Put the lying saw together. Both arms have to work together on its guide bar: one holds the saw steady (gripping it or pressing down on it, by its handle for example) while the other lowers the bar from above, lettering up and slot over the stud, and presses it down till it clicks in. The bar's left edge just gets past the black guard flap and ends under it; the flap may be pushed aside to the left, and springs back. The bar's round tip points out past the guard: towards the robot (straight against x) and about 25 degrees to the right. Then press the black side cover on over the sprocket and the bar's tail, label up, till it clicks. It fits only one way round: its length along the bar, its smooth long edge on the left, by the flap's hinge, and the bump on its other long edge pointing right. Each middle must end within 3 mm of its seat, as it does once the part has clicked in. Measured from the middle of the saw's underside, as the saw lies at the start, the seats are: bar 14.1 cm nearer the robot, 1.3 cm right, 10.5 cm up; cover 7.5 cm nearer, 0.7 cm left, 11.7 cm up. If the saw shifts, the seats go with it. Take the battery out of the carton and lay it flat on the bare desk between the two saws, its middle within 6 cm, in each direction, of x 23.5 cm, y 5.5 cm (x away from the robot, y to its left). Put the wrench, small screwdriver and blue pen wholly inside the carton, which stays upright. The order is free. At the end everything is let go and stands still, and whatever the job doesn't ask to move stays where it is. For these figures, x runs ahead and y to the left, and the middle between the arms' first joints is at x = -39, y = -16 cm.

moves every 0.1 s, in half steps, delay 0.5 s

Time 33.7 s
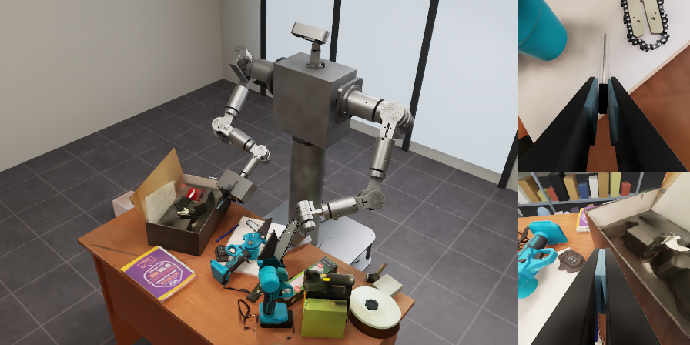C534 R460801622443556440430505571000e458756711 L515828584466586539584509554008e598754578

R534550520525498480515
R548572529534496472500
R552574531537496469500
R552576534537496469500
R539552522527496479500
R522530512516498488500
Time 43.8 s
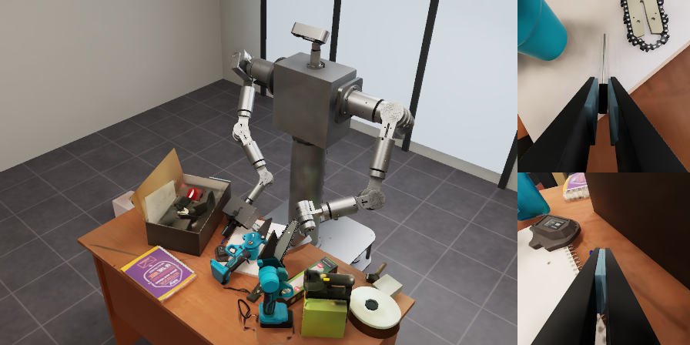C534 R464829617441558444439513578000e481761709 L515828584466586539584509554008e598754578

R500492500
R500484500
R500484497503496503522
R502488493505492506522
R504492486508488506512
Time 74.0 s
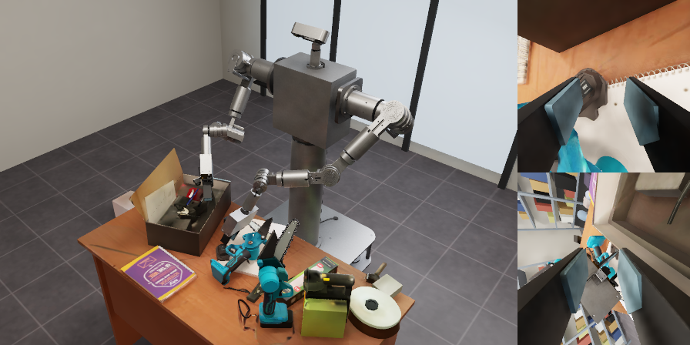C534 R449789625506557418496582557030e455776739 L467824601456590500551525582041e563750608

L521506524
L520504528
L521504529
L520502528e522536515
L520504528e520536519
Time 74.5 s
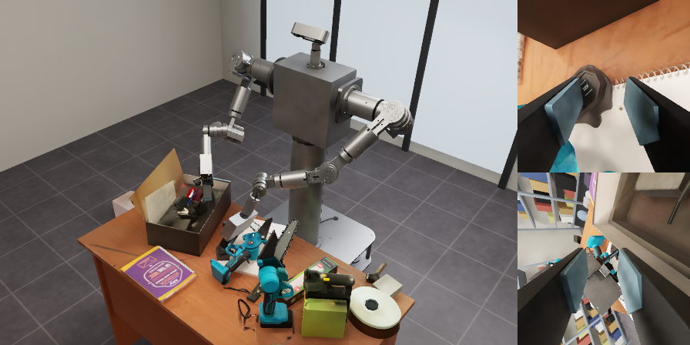C534 R449789625506557418496582557030e455776739 L467826601455589500551526582041e562750609

L521504532
L519502526
L514500522
L502488514
L493476507
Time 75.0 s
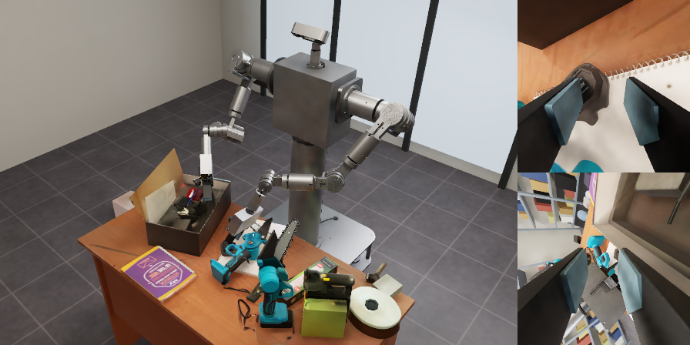C534 R449789625506557418496582557030e455776739 L473827609455589499551526582041e569760610

L486472496504488502529
L481474488508474500529
L476482473515452502515
L471484465521434502500
L475488466521438502500
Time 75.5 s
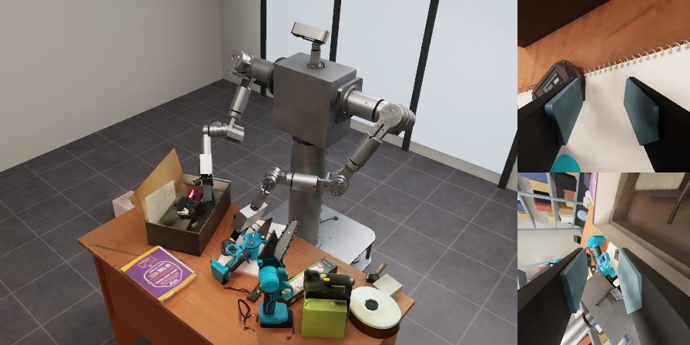C534 R449789625506557418496582557030e455776739 L477827614456590500551525582041e572763612

L476488470518444502500
L483492481513462502500e478462482
L490492482506480500500
L496496490503490500500
hold
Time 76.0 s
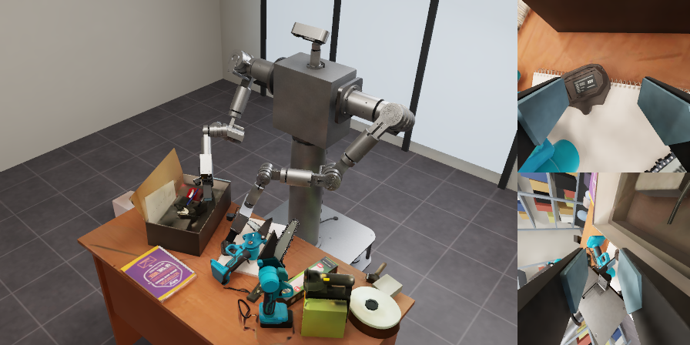C534 R449790625506557418496582557030e455776739 L471821608457590493513513598070e566759615

hold
hold
hold
L499500501500508500512
L497500500500516503512
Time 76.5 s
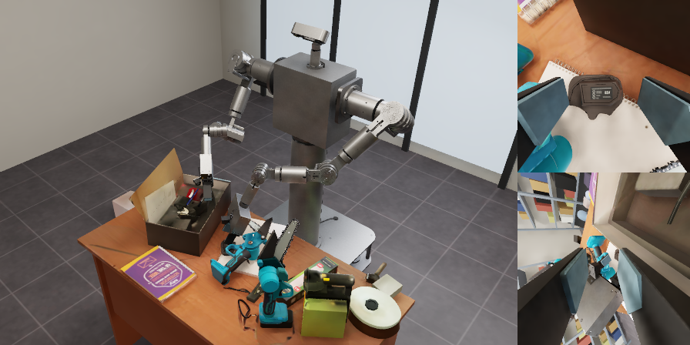C534 R449790625506557418496582557030e455776739 L467819603458590490486505599070e562753613

L496500498500532506500
L496502501500546506500
L496500498501548504500
L494498497500548506500
L494498497500534506500
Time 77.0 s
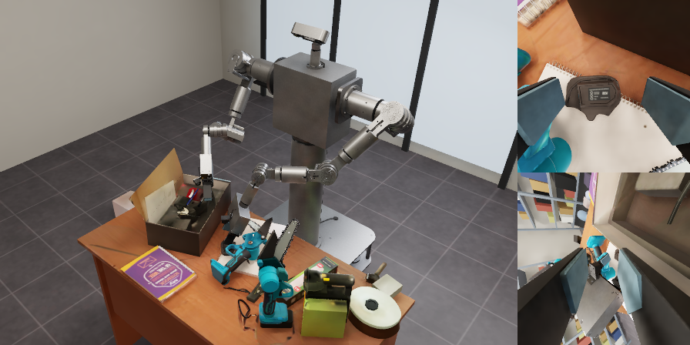C534 R449790625506557418496582557030e455776739 L467819603456590492492505600082e562752612

L497500500500518503500
L497498500500510500500
Le498490491
Le503498492
hold
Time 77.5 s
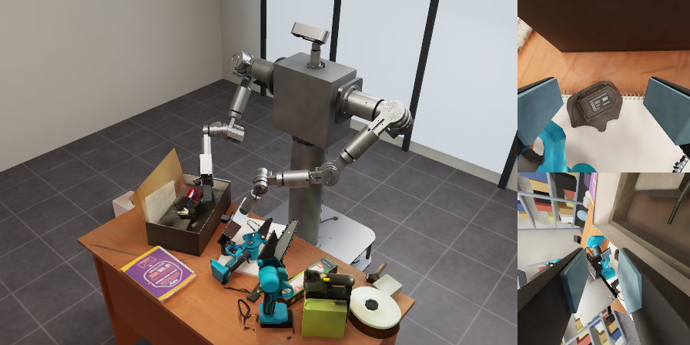C534 R449790625506557418496582557030e455776739 L466819604452587512532505595082e563749606

hold
hold
L501516499
L503530497
L501532499
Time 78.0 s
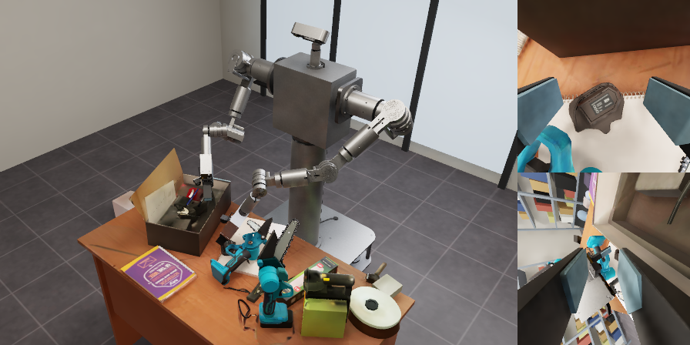C534 R449790625506557418496582557030e455776739 L465819604453587515538504592082e561745605

L500530500
L500516500500500500494e496494504
L500504500500500500494
L500500500500500500489e506506495
L500498500500500500489e506508495
L500500500499500501489e506508495
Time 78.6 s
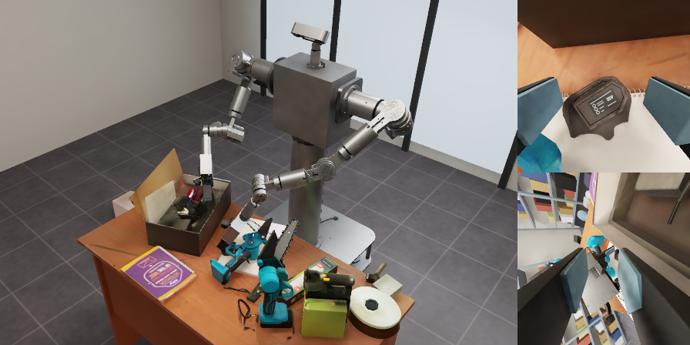C534 R449790625506557418496582557030e455776739 L466826603453587515538505593082e559744607

L500500500500500500489
L501502499500500500489
L499498501499500501489
L500500500500500500489
L500500500500500500489
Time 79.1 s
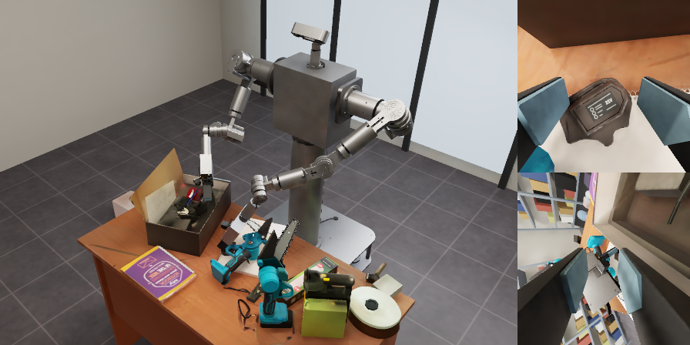C534 R449790625506557418496582557030e455776739 L465826604452587515538505593067e558742608

L499498501500500500489
L500500500500500500489
L500500497500500500489
L499500501501500501489
L500500500500500500489
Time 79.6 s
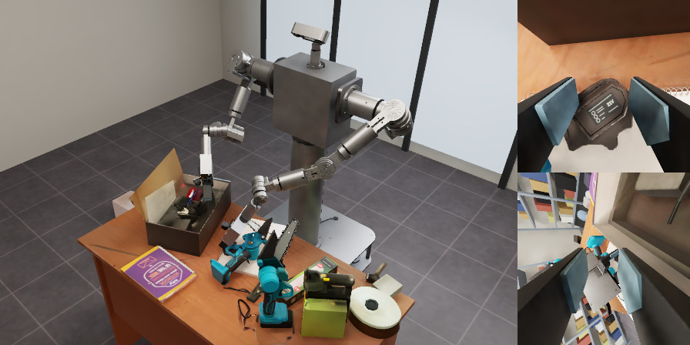C534 R449790625506557418496582557030e455776739 L465826604452587515537505593047e558743608

L500500503500500500489
L500500500500500500489
L501500499500500500489
L500500500500500500494
L500500500500500500494
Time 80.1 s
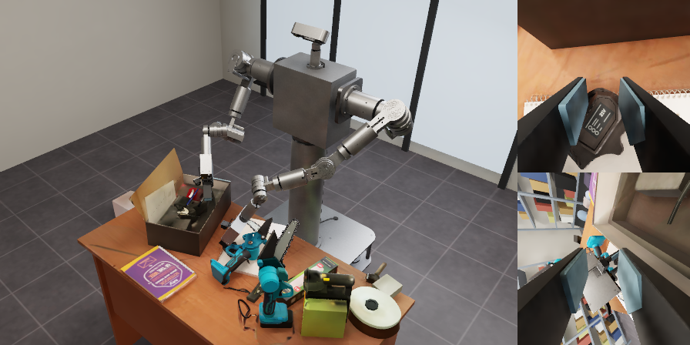C534 R449790625506557418496582557030e455776739 L465826604452586515537505593028e558743607

L500498500500500500494
L500500500500500500504
hold
hold
hold
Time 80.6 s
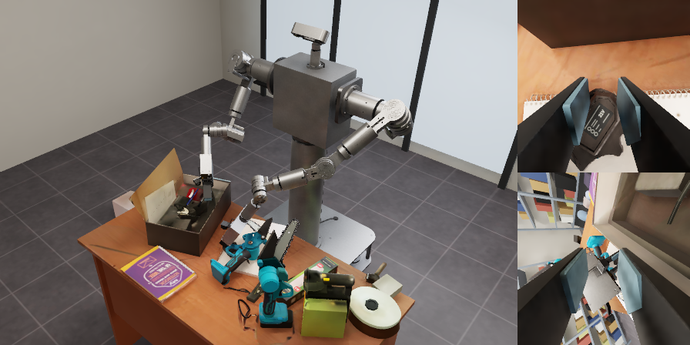C534 R449790625506557418496582557030e455776739 L465826604452586515537505593026e558743607

L505500512500498500507
L509500525500494500500
L514500536500492500500
L520502543500490500500
L520504546500486500500
L519504545500482500500e529558538
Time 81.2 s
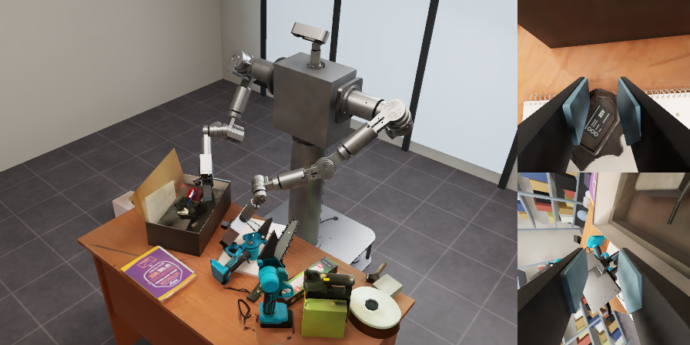C534 R449790625506557418496582557030e455776739 L465826604452586515537505593026e559744607

L516504539500482500500e525552545
L512504537503484500500
L506500519501492501528
L501500507501498501528
L501500501500500500515
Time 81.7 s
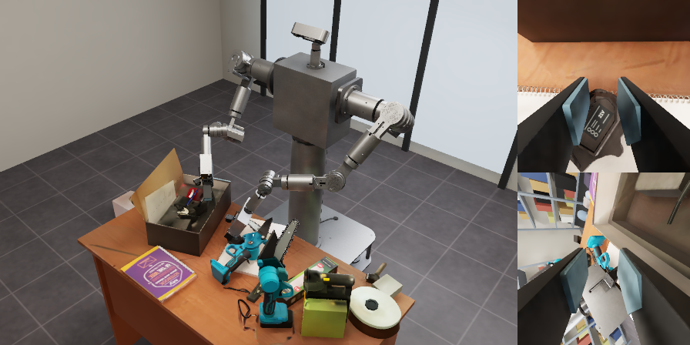C534 R449790625506557418496582557030e455776739 L470826614451587508526506596026e568757607

hold
hold
hold
L500490500
L500478500
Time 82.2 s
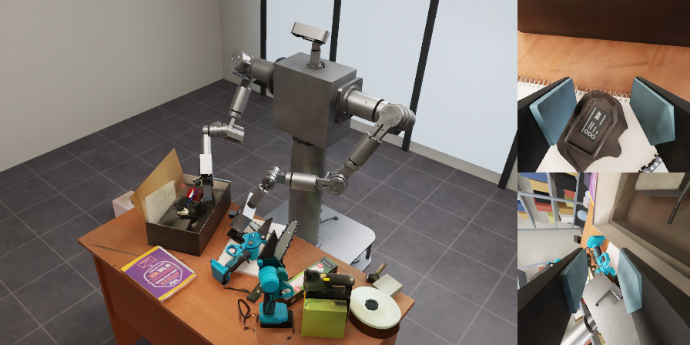C534 R449790625506557418496582557030e455776739 L472826619450586505518505598053e572764613

L503482497500514497500
L507488496502526496500
L510492491499530496500e494482478
L512496492500534494500e490478482
L512496492502536496500
L512496492502536496500
